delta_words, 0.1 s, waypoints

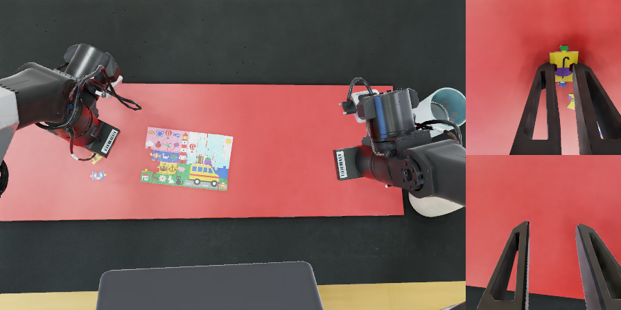R 265 769 154, -4 97 25, 98 -1 19, 30. L -175 832 187, 1 100 0, 91 -1 -41, 13. Camera 852, 8 98 19, 100 -8 0

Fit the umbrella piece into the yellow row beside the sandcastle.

R right 0 tipaway 0 close 1 L right 1 up 5 away 2 cw 1 close 3
